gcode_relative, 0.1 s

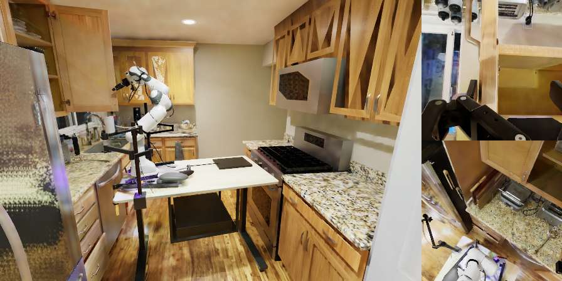R 206 -426 688, 85 -5 -53, 6 100 -1, 81. Camera -204 1583 663, -24 -94 -24, -97 25 0

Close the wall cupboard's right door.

G91 G1 X1.4 Y15.0 Z-0.2 A0.0 B0.0 C0.0 S81.3
